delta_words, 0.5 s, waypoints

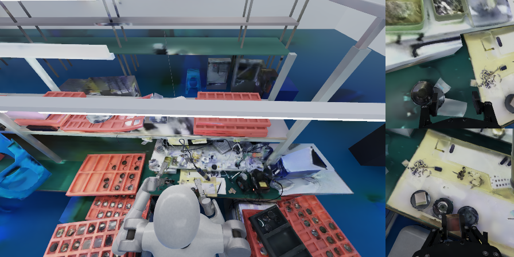R 18 1208 376, -26 75 61, 92 1 38, 19. L -206 1214 469, 31 85 43, 94 -23 -24, 56. Camera 1276, -1 76 65, 100 1 0

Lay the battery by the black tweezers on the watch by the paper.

R left 17 up 1 away 2 tipaway 0 close 11 L left 60 up 2 away 17 tipnear 3 ccw 14 tipright 1 open 1
